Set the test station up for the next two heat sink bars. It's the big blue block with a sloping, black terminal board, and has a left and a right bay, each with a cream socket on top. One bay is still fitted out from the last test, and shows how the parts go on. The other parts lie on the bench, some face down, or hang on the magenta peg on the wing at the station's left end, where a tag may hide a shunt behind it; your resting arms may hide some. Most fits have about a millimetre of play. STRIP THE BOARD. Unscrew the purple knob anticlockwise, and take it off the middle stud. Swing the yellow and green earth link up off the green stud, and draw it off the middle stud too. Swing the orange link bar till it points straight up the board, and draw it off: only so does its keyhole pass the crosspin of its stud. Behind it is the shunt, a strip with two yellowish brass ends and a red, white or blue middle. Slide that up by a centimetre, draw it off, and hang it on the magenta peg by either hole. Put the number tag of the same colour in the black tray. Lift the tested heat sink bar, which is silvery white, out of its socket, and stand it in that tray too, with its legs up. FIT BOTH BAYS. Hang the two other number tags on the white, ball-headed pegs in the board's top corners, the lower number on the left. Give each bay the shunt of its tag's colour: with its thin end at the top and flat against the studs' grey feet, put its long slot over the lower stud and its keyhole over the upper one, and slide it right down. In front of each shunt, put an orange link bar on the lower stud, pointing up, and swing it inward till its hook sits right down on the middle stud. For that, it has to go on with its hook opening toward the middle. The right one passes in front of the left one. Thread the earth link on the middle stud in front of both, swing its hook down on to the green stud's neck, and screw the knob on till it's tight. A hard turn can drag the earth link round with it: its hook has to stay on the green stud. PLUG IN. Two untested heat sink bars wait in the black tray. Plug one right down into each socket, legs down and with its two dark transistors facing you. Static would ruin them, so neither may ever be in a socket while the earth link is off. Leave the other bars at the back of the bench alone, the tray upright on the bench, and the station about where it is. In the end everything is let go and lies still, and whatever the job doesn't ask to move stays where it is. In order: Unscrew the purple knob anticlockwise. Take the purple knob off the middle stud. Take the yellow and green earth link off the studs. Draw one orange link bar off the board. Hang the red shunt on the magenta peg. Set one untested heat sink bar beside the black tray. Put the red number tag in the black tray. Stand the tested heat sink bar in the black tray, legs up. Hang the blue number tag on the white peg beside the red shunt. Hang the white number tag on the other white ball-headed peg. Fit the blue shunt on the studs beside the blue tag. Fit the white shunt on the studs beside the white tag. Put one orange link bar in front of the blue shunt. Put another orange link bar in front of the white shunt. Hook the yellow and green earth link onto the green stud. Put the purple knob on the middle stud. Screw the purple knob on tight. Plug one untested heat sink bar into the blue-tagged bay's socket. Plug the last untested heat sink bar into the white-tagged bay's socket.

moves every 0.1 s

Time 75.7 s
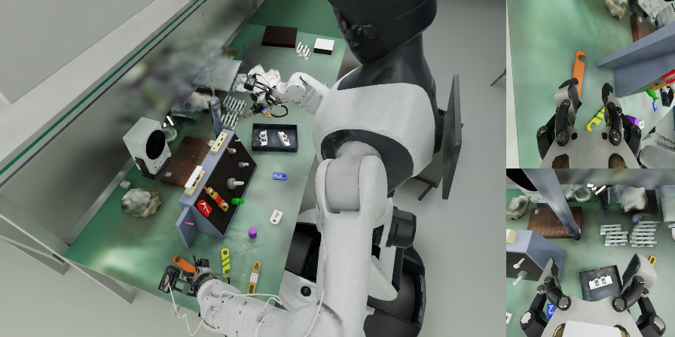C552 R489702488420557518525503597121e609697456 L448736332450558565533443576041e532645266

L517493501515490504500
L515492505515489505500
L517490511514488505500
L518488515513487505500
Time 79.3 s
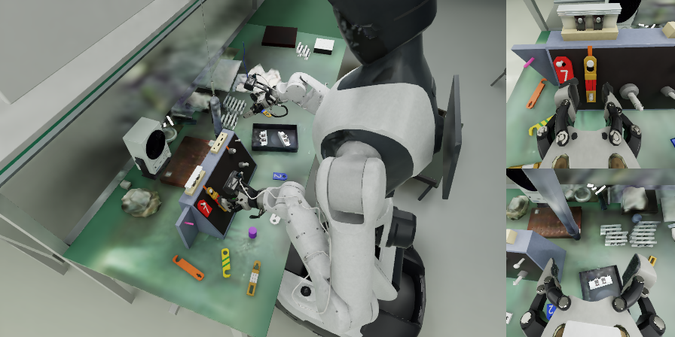C552 R489702488420557518525503597121e609697456 L470712382414539532534499594041e552679288

hold
L495502501
L491505503
L489506504e513508513
L490505504e519509515
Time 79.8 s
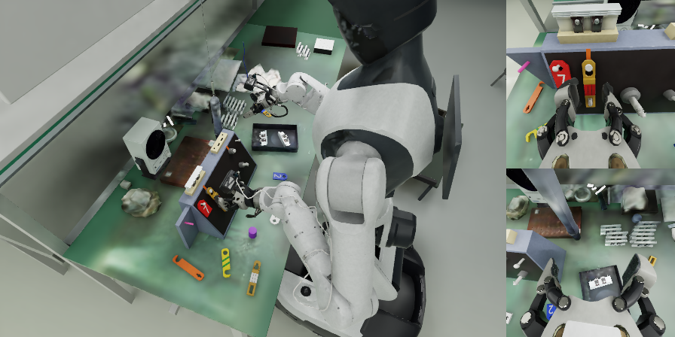C552 R489702488420557518525503597121e609697456 L467713384414539532535499594041e554681291

L494505499
L495504499499500500500
L495504501e512505510
L494503502e515506513
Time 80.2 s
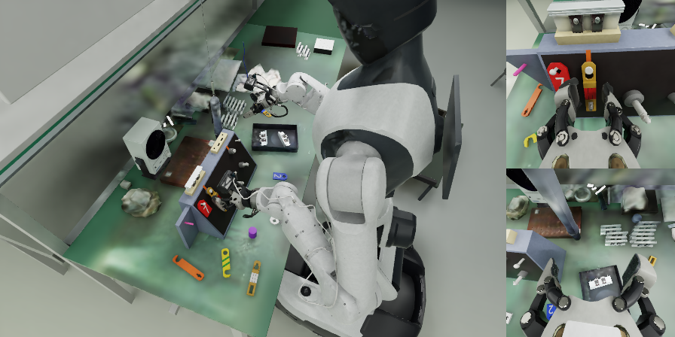C552 R489702488420557518525503597121e609697456 L465714385414539533535500594041e558682294

L496505500
L495504500
L495503501
L496501501e507503508
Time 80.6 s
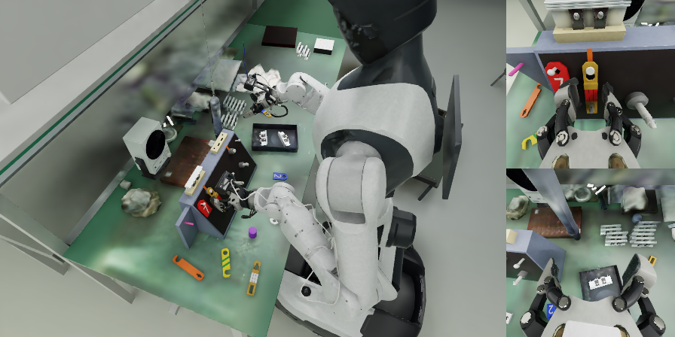C552 R489702488420557518525503597121e609697456 L463716385414539532535500594041e559684297

L498501501500500500460e508502507
L500502499500499500460
L500501499500500500474
L500501499500500500477
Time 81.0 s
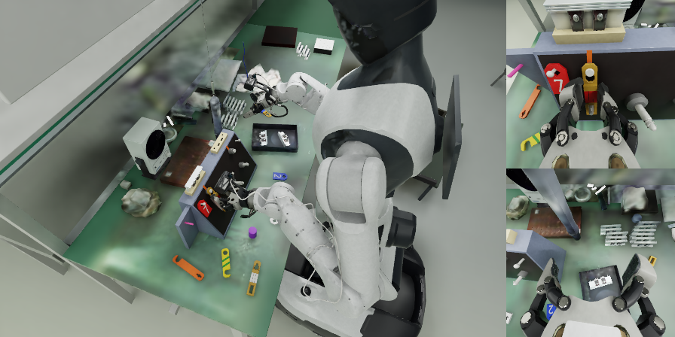C552 R489702488420557518525503597121e609697456 L463716385414539532535500594024e561684298

L500501499500500500477
L500501500500500500477
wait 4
L500499500
L499498500
L498497501
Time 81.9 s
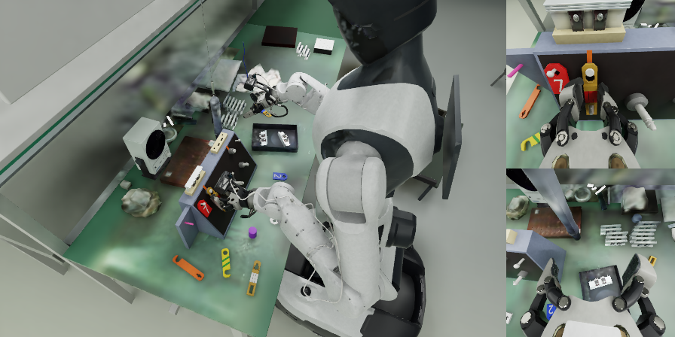C552 R489702488420557518525503597121e609697456 L463716385414539532535500594024e561684298

L498495501
L497494501
L497493502e503502505
L497494501e504502506
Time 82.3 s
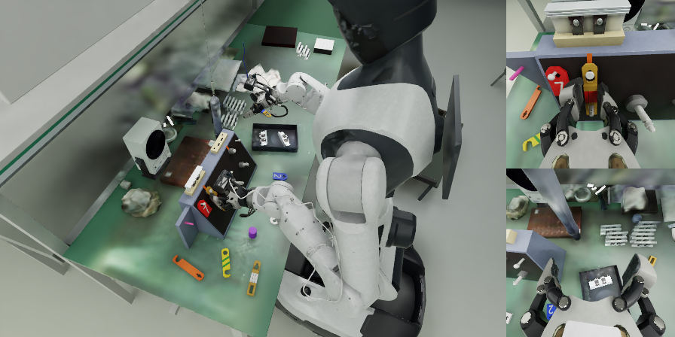C552 R489702488420557518525503597121e609697456 L462715385414539532535500594024e561684299

L498495501
L498497501
L499497501
L499497501
L499498501
L499498501
L499498501
L499498501
L500498501
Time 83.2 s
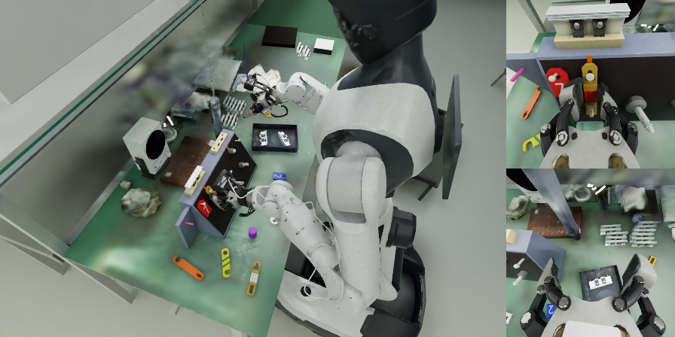C552 R489702488420557518525503597121e609697456 L462714385414539532535500594024e562685300

hold
hold
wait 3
L500500500500500499490
hold
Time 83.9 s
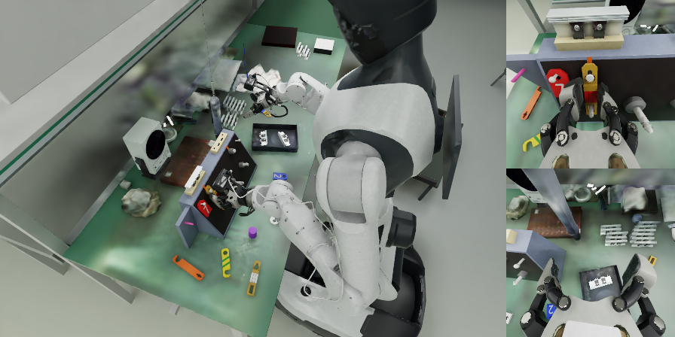C552 R489702488420557518525503597121e609697456 L462714385414539532535500594024e561685300

L501500499
L502499499
L503499499
L504499498
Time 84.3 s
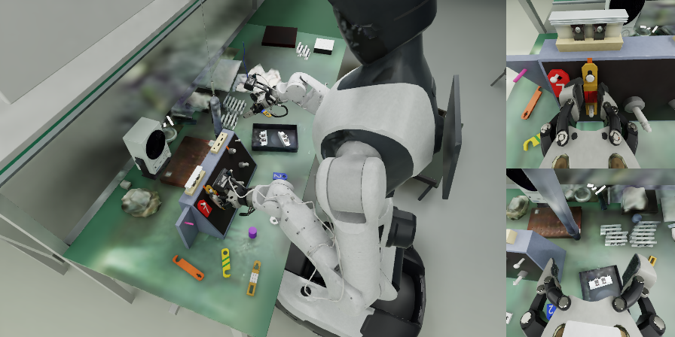C552 R489702488420557518525503597121e609697456 L462713385414539532535499594024e562685299

L505499498
L506499498
L507500498
L505501498
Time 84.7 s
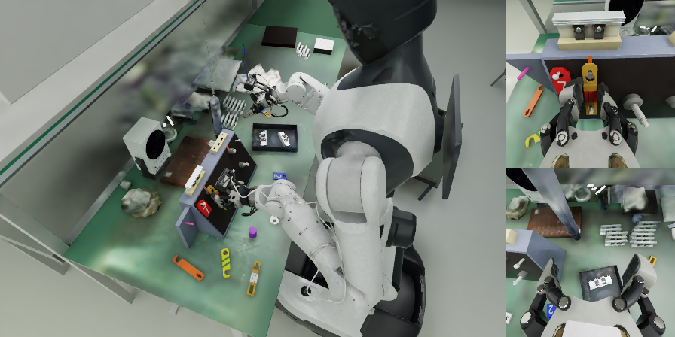C552 R489702488420557518525503597121e609697456 L464712385414539532535499594024e563684299

L505501498e508499501
L505499498e509498501
L504500498
L504500498
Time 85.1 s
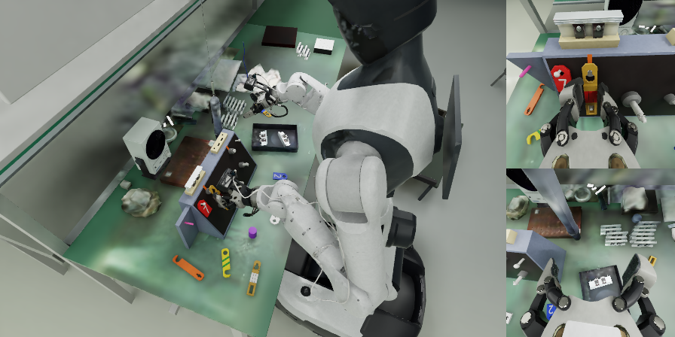C552 R489702488420557518525503597121e609697456 L466711384414539532535500594024e565683298

L505499498
L505499498
L505499498
L506499497
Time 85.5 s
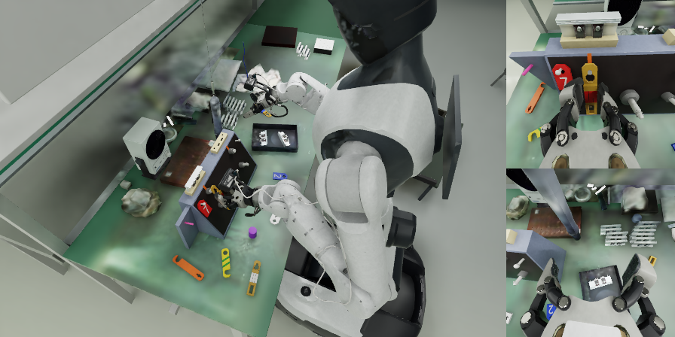C552 R489702488420557518525503597121e609697456 L467710384414539532535499594024e567682298

L505499497
L503500498
L502501499
L501502499
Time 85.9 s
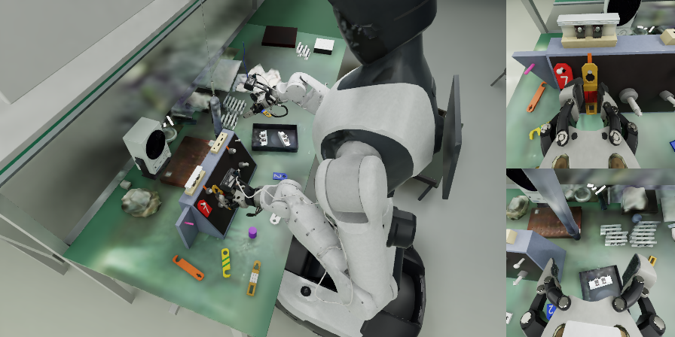C552 R489702488420557518525503597121e609697456 L468710383414539532535499594024e568681297

L501502499
L501502499
L501502499
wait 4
L502502485501500503490
L505503471502500507490
L506506464501499507490
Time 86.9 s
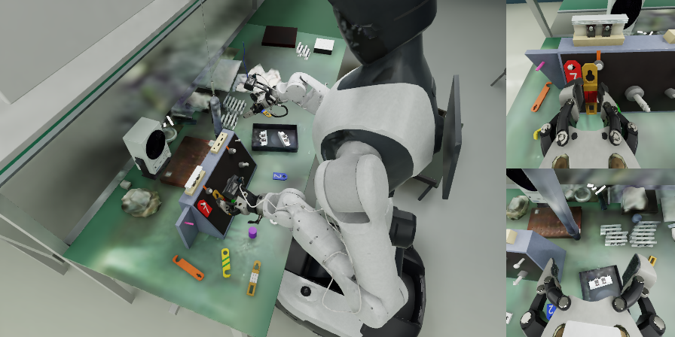C552 R489702488420557518525503597121e609697456 L469710378412533533535499594024e570678293

L505507463501499507490
L504506462501499508490
L503507463501499508490
L499508463502500509490
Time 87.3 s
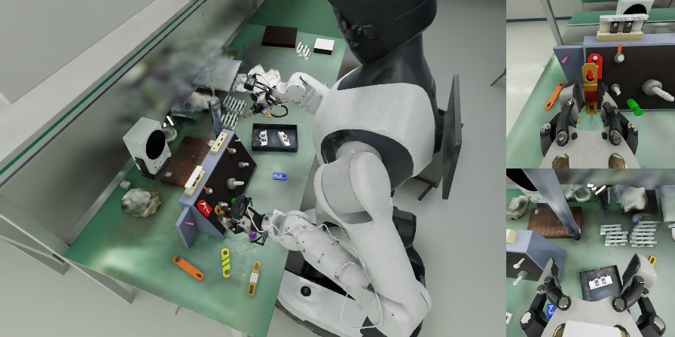C552 R489702488420557518525503597121e609697456 L470711362408519534534500594024e577669286

L494507463503500511490
L493506467502499510490
L483506477503499511490
L474504484504500512490
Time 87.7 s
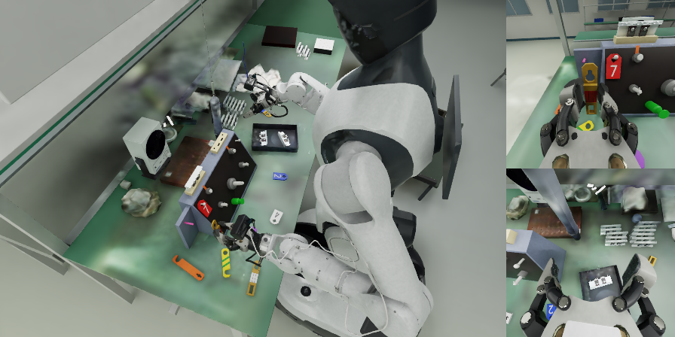C552 R489702488420557518525503597121e609697456 L466713351406502535535501594024e577669286

L476503489503500510490
L480501498502499506490e491516513
L482500505502500504490e492515513
L483497506502500504490
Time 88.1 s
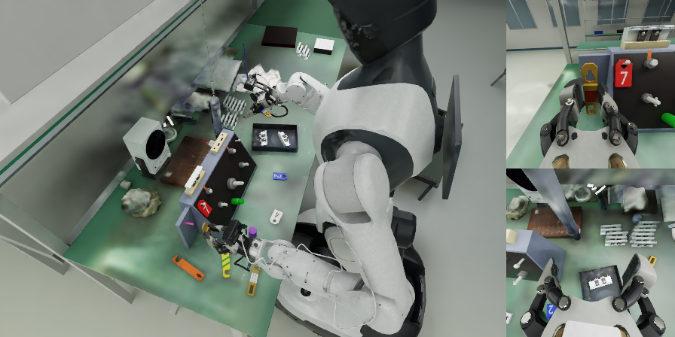C552 R489702488420557518525503597121e609697456 L458714351406493535535501594024e573675290

L486498504502500503490
L489499505
L492499504501500502490
L493499504
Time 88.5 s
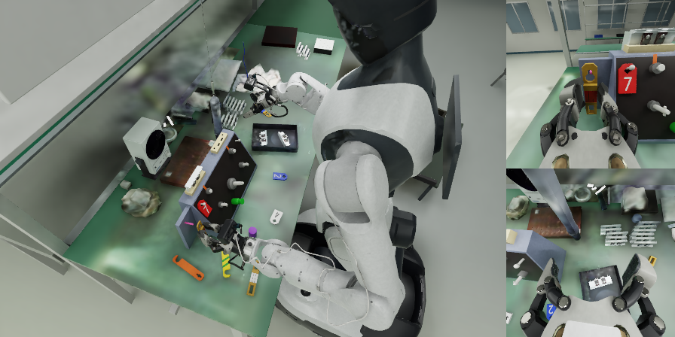C552 R489702488420557518525503597121e609697456 L454713352407490535535501594024e570678292

L494500503
L494499503501500501490
L494499503502500502490
L495499503
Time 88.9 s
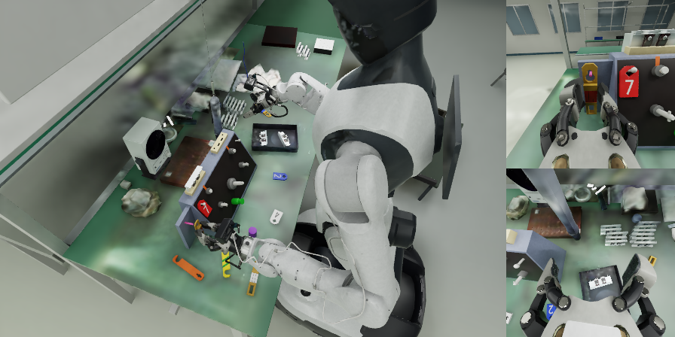C552 R489702488420557518525503597121e609697456 L452713353407488535535500594024e568679293

L497500502
L499499502
hold
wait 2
L497500501
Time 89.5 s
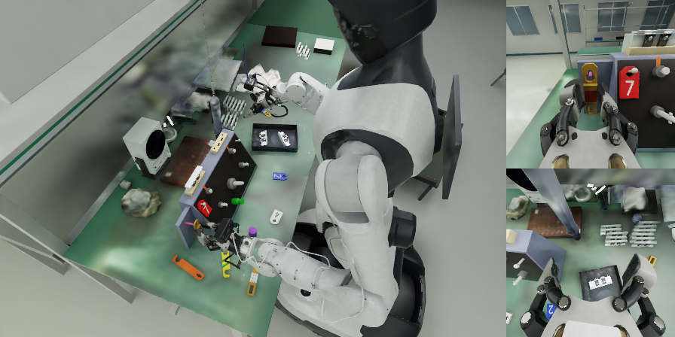C552 R489702488420557518525503597121e609697456 L451713354407488535535500594024e567680294

L495501502
L494501502
L495502502
L495502502
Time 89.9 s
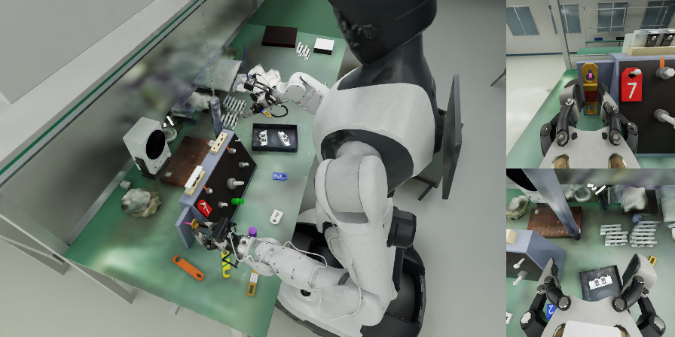C552 R489702488420557518525503597121e609697456 L449714354407488535535500594024e566681295

L496501502
L495501502
L495502502
L496502502
